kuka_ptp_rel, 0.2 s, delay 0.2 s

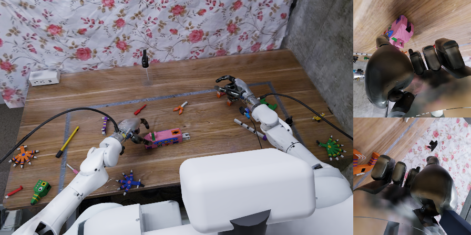R joints -41 -38 -26 -75 26 10 1, 691 -195 158, 41 91 -3, -89 41 21, 32, tips 1 -151 239, 1 -193 240, 9 -149 145, 31 -152 139, 49 -153 126. L joints 55 59 29 -118 20 17 -10, 515 139 76, 6 -51 -86, 99 11 0, 68, tips -40 133 229, -40 213 227, -17 158 128, 3 162 122, 21 171 111. Camera -174 120 1060, 61 -9 -78, -15 -99 0

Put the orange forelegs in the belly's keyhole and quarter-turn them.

R: PTP_REL {A1 2.29, A2 -2.36, A3 -1.79, A4 -0.82, A5 -4.39, A6 -1.65, A7 1.32}
R: GRIP(31.9)
L: PTP_REL {A1 0.86, A2 1.37, A3 -1.52, A4 -0.08, A5 -1.62, A6 -0.96, A7 0.02}
L: GRIP(70.8)
